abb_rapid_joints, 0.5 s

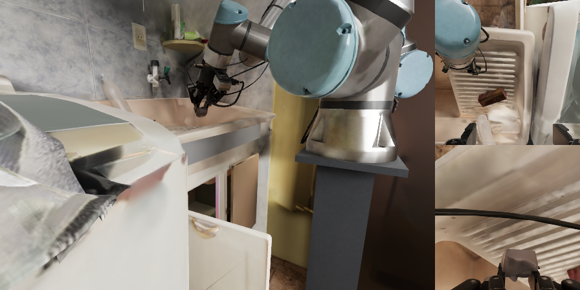R joints 126 -71 124 -163 -125 61, 446 94 635, 56 -30 -77, 50 87 3, 29. L joints 72 -126 112 -102 -82 -17, 374 270 964, 45 0 -89, -1 100 0, 88. Camera -3 688 660, 53 -82 -20, -84 -54 0
T_ROB_R: MoveAbsJ [126.1,-71.0,124.4,-163.0,-125.0,60.9], vmax, fine, tool0;
T_ROB_R: g_MoveTo 29.3;
T_ROB_L: MoveAbsJ [72.1,-125.9,112.5,-102.4,-81.7,-16.5], vmax, fine, tool0;
T_ROB_L: g_MoveTo 87.6;

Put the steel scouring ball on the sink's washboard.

T_ROB_R: MoveAbsJ [126.9,-65.7,120.9,-160.7,-129.3,67.1], vmax, fine, tool0;
T_ROB_R: g_MoveTo 0.2;
